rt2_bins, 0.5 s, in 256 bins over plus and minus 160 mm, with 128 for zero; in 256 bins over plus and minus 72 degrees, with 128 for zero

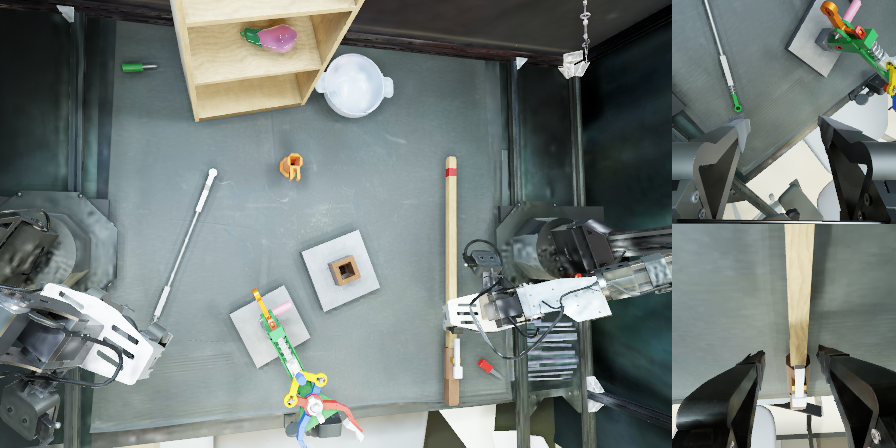R -148 -257 50, -28 3 -96, -6 -100 -1, 39. L -97 288 225, -19 -37 -91, -45 -79 41, 55. Camera -4 200 850, 6 -26 -96, -1 -97 26

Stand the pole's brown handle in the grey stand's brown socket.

0 123 128 110 129 128 128 92 128 128 128 128 128 128 25
